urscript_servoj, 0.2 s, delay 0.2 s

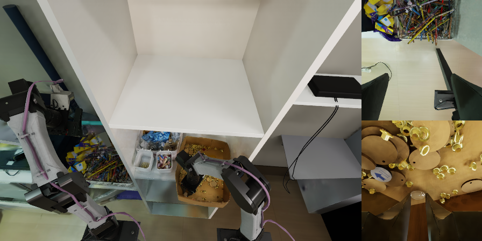R joints 45 110 63 -44 -4 79, 186 -27 17, -6 3 -100, -56 -83 1, 20. L joints 37 97 126 -92 16 33, 273 447 351, 50 3 -86, 0 -100 -3, 87. Camera -93 0 899, 64 3 -77, 7 -100 2
servoj([0.7922, 1.9244, 1.0960, -0.7600, -0.0636, 1.3794]) # right
rq_move(196) # right
servoj([0.6384, 1.6938, 2.1906, -1.6102, 0.2782, 0.5808]) # left
rq_move(0) # left

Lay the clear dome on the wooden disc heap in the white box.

servoj([0.8022, 1.8199, 1.2153, -0.8854, -0.0058, 1.3464]) # right
rq_move(217) # right
